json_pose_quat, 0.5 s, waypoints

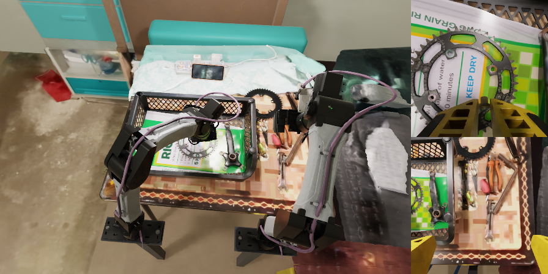R 278 -276 304, 49 -2 -87, 0 -100 2, 94. L 361 11 83, 41 -2 -91, 12 -99 7, 11. Camera -167 -31 922, 53 3 -85, 7 -100 1
{"right": {"position": [0.278, -0.276, 0.304], "rotation": [0.010, 0.968, 0.000, 0.250], "gripper": 0.094}, "left": {"position": [0.361, 0.011, 0.083], "rotation": [0.024, 0.975, 0.067, 0.209], "gripper": 0.011}}

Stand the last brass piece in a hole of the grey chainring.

{"left": {"position": [0.331, 0.010, 0.081], "rotation": [0.025, 0.999, 0.016, -0.030], "gripper": 0.006}}
